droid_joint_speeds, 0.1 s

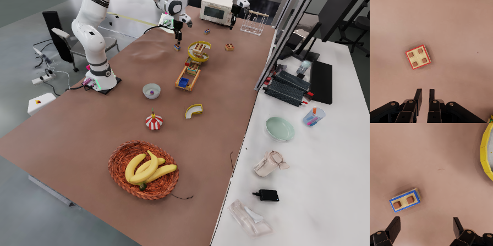R joints 65 33 3 -96 -1 129 28, 240 103 106, 0 0 -100, 66 -75 0, 82. L joints -21 17 5 -107 -2 123 -30, 605 374 209, 0 0 -100, 28 -96 0, 15. Camera 851 -1151 851, -20 55 -81, 90 43 7

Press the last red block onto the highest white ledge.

[0.05, 0.12, 0.03, 0.15, -0.05, -0.03, -0.04, 0.09, 0.09, 0.17, 0.04, 0.05, -0.06, 0.10, -0.03, 0.84]
